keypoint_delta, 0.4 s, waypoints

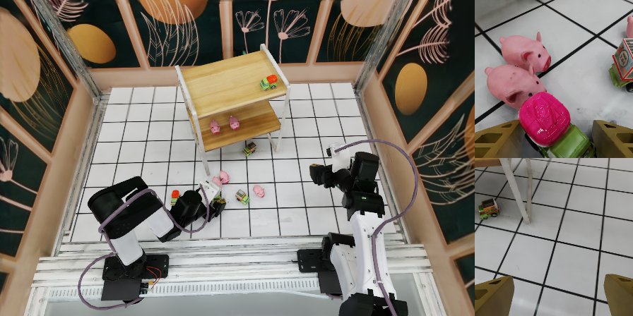R 272 792 445, -24 57 79, 96 0 29, 65. L -76 955 407, 56 52 65, 76 -1 -65, 48. Camera 967, 0 86 51, 100 0 0

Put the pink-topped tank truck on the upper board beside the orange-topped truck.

R500500499496500500505500503 L502498501494496507506496497
